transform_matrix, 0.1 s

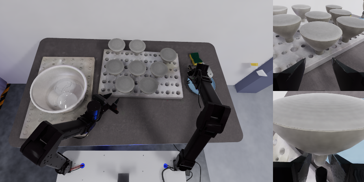R 523 -453 92, 59 -30 -75, -76 -51 -40, 32. L 364 64 95, 76 -56 -32, -58 -81 6, 54. Camera 2 -2 925, 44 -7 -90, -2 -100 7
right matrix: 0.264 -0.760 0.593 0.523 -0.805 -0.513 -0.298 -0.453 0.531 -0.399 -0.748 0.092; gripper: 0.032
left matrix: 0.297 -0.577 0.761 0.364 -0.141 -0.814 -0.563 0.064 0.944 0.060 -0.324 0.095; gripper: 0.054

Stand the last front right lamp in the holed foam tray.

right matrix: 0.322 -0.689 0.649 0.525 -0.733 -0.615 -0.290 -0.446 0.599 -0.383 -0.703 0.100; gripper: 0.000
left matrix: 0.350 -0.540 0.766 0.351 -0.107 -0.835 -0.540 0.078 0.931 0.107 -0.350 0.101
